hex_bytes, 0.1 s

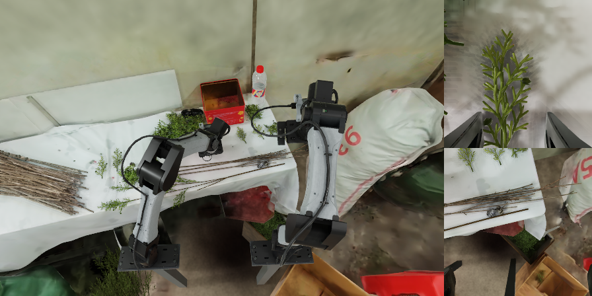R 214 629 472, -2 89 46, 100 1 2, 98. L -84 924 632, -10 87 47, 98 1 20, 48. Camera 938, -2 82 57, 100 3 0

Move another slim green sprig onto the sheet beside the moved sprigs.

800800800800800800000800800800800800800822
